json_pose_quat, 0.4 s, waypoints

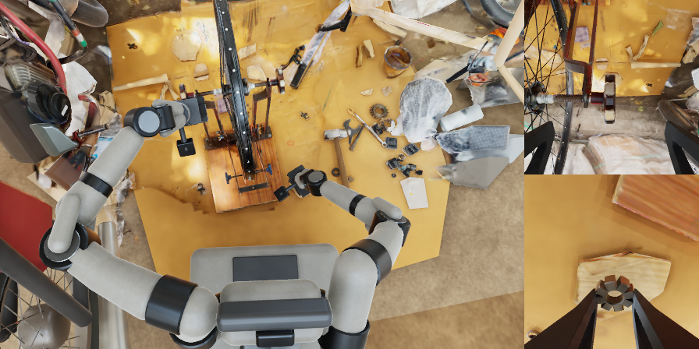R 424 -141 39, 5 -2 -100, 85 52 3, 27. L 523 223 446, 52 8 -85, -17 99 -1, 89. Camera 23 24 1359, 32 -2 -95, -2 -100 1
{"right": {"position": [0.424, -0.141, 0.039], "rotation": [0.026, 0.488, 0.873, 0.001], "gripper": 0.027}, "left": {"position": [0.523, 0.223, 0.446], "rotation": [0.273, -0.084, 0.958, 0.018], "gripper": 0.089}}

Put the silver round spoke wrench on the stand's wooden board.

{"right": {"position": [0.419, -0.111, 0.039], "rotation": [0.028, 0.351, 0.936, -0.010], "gripper": 0.017}, "left": {"rotation": [0.272, -0.088, 0.958, 0.019], "gripper": 0.090}}
